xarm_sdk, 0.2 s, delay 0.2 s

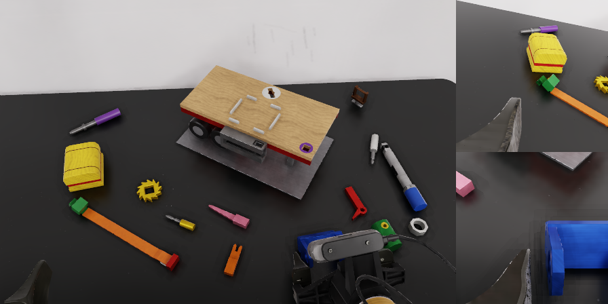R 242 -114 31, 80 14 -59, 18 -98 2, 86. L 175 295 139, 95 -4 -31, 3 -98 20, 100. Camera 14 19 567, 62 2 -78, -1 -100 -3
right.set_servo_cartesian([241.7, -114.2, 31.5, 178.0, -54.1, 12.2])
right.set_gripper_position(735)
left.set_servo_cartesian([174.7, 295.0, 139.1, 147.5, -68.1, 32.3])
left.set_gripper_position(850)

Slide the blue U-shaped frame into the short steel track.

right.set_servo_cartesian([247.5, -113.1, 27.3, 179.5, -54.5, 10.8])
left.set_servo_cartesian([174.7, 295.0, 139.2, 147.5, -68.1, 32.3])
